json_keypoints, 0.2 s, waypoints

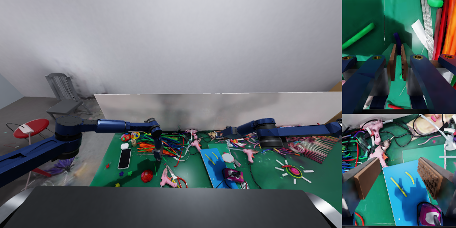R 449 -329 218, 42 11 -90, -8 -98 -16, 52. L 389 78 16, 1 0 -100, 97 -24 1, 7. Base. Camera 16 -1 822, 74 0 -67, 1 -100 1
{"right": {"points": [398.2, -342.6, 326.0, 451.9, -294.0, 223.8, 446.2, -364.5, 212.4]}, "left": {"points": [387.8, 77.9, 135.9, 401.4, 74.4, 16.0, 375.6, 80.7, 15.8]}, "base": [0.0, 0.0, 0.000]}

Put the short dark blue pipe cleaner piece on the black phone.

{"right": {"points": [398.3, -342.7, 326.0, 452.0, -293.9, 223.9, 446.2, -365.0, 212.3]}, "left": {"points": [385.3, 76.9, 137.3, 395.4, 74.1, 17.3, 376.0, 78.9, 17.3]}}
